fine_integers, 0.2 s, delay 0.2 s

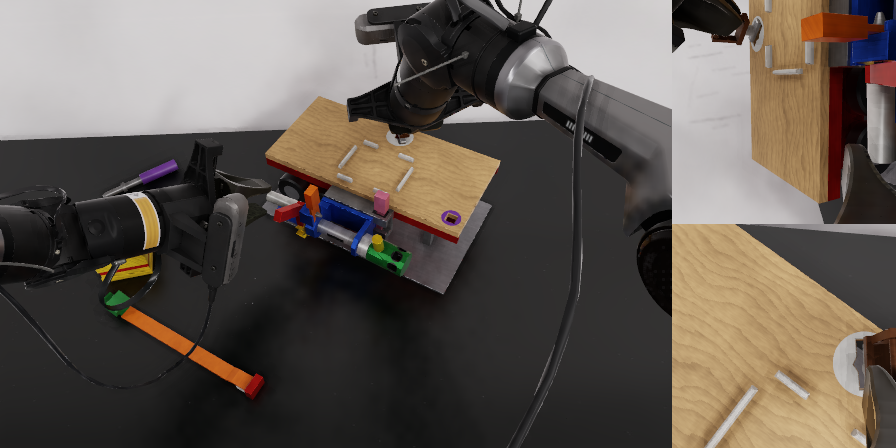R 519 -53 123, 51 5 -86, 12 -99 1, 6. L 414 118 111, 60 -65 -47, -41 25 -88, 23. Camera 14 19 567, 62 2 -78, -1 -100 -3
51887,-5336,12327,-30021,-1876,-8247,640,41432,11824,11146,-10357,22232,-14120,2309

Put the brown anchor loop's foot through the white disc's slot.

52066,-5151,11679,-30015,-2019,-8271,0,41455,11815,11141,-10350,22245,-14118,2357
